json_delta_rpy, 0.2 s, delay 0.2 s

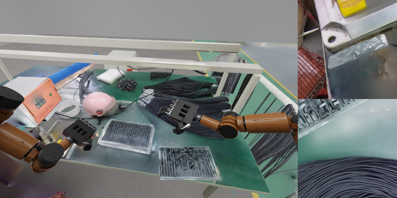R 628 -145 154, 14 4 -99, -93 -34 -15, 111, tips -94 -59 160, -148 -175 145, -124 -197 143, -38 -91 42, -19 -109 35. L 596 418 17, -4 32 -95, 96 28 6, 41, tips -95 77 146, -98 117 147, -73 135 149, -37 90 43, -19 109 35. Base. Head 0 39. Camera 95 -1 787, 78 0 -63, 0 -100 0

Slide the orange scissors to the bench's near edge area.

{"right": {"grip": 0.73}, "left": {"position": {"x": -9.2, "y": -4.9, "z": -0.3}, "rotation": {"roll": -0.4, "pitch": 0.0, "yaw": -0.6}}}
